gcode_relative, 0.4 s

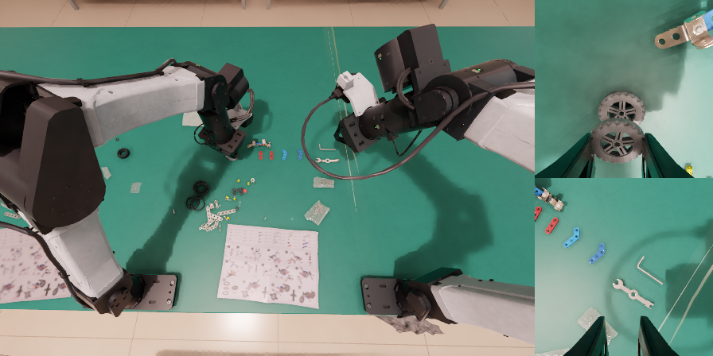R 331 -161 159, 39 28 -88, 58 -82 0, 22. L 353 116 37, 3 -1 -100, -48 -88 0, 33. Camera 52 -3 556, 39 2 -92, 2 -100 -1

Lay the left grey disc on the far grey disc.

T1 G91 G1 X0.0 Y0.0 Z0.0 A0.0 B0.0 C0.0 S22.6
T2 G91 G1 X6.1 Y-5.4 Z-7.5 A0.6 B0.6 C-0.5 S28.8
